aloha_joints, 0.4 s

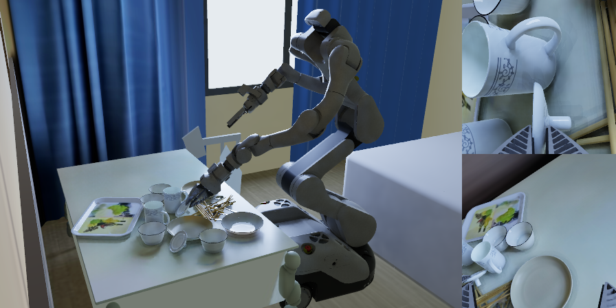R joints -104 2 26 -166 69 -57 -35, 337 -267 326, 76 1 -65, -32 -87 -38, 119. L joints 21 18 67 -69 34 34 -16, 633 15 64, 69 -18 -70, -70 8 -71, 12. Camera 1076 1743 947, -33 -88 -34, -94 35 0
[0.375, 0.311, 1.174, -1.206, 0.588, 0.596, -0.278, 0.10, -1.822, 0.032, 0.456, -2.889, 1.209, -1.001, -0.604, 0.99]

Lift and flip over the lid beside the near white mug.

[0.410, 0.455, 1.175, -1.553, 0.644, 0.772, -0.417, 0.00, -1.828, 0.015, 0.454, -2.886, 1.222, -0.983, -0.615, 0.99]
